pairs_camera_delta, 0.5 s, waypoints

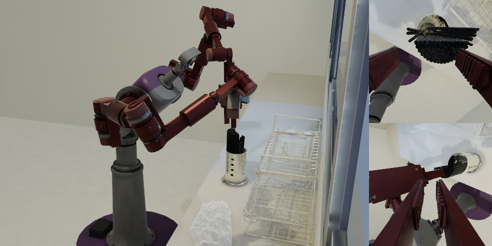R 204 -66 1747, 14 35 93, -11 94 -33, 14. L 198 -1 1901, 4 97 23, 26 22 -94, 71. Base. Camera 923, 0 -94 -34

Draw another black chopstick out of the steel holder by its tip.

R: position x=-1 y=-1 z=+4 rotation rx=+8.8 ry=+1.7 rz=-2.2 grip=+13 | L: position x=+11 y=-1 z=+10 rotation rx=+0.4 ry=+1.6 rz=+0.2 grip=-9 | base forward=+0 left=+0 turn_left=+0.0
